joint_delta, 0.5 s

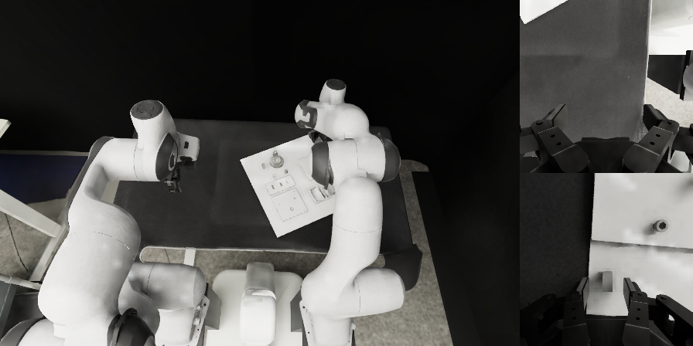R joints 5 44 -7 -93 7 137 99, 687 -266 46, 0 0 -100, -50 87 0, 40. L joints 0 -41 -1 -154 -1 113 45, 329 243 318, 1 0 -100, -100 0 -1, 85. Camera -122 -15 1177, 48 1 -88, 3 -100 1

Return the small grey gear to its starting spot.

R538444494451494494546501
